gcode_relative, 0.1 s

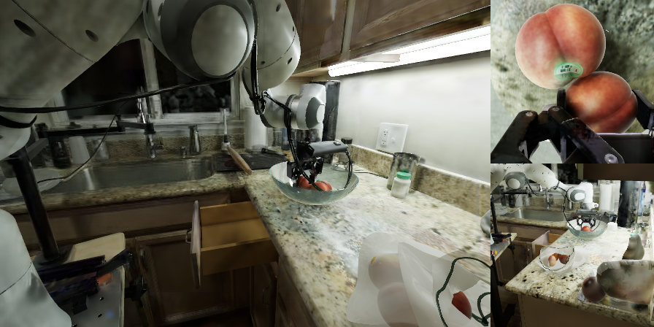R 728 130 43, 2 2 -100, -99 15 -2, 69. Camera 208 -344 350, 47 82 -31, 87 -50 -1

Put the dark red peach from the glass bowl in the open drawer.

G91 G1 X-5.3 Y0.9 Z22.9 A0.0 B0.0 C0.0 S68.9
